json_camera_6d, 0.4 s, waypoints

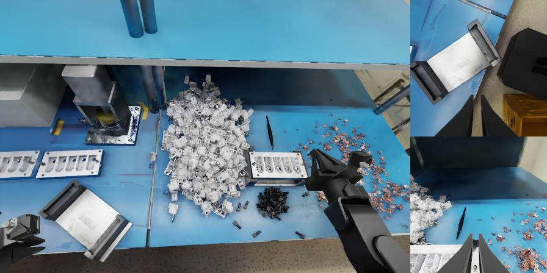R 291 45 495, -3 -71 70, 100 3 8, 7. L -306 199 343, 24 37 90, 41 80 -44, 9. Camera 553, 8 -50 -86
{"right": {"position": [0.291, 0.045, 0.495], "rotation": [0.083, -0.703, -0.706, 0.996, 0.034, 0.083], "gripper": 0.007}, "left": {"position": [-0.306, 0.199, 0.343], "rotation": [0.882, -0.469, -0.041, 0.406, 0.802, -0.438], "gripper": 0.009}}

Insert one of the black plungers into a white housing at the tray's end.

{"right": {"position": [0.283, 0.042, 0.501], "rotation": [0.075, -0.691, -0.719, 0.996, 0.023, 0.081], "gripper": 0.002}, "left": {"position": [-0.306, 0.199, 0.343], "rotation": [0.882, -0.470, -0.039, 0.407, 0.802, -0.437], "gripper": 0.009}}
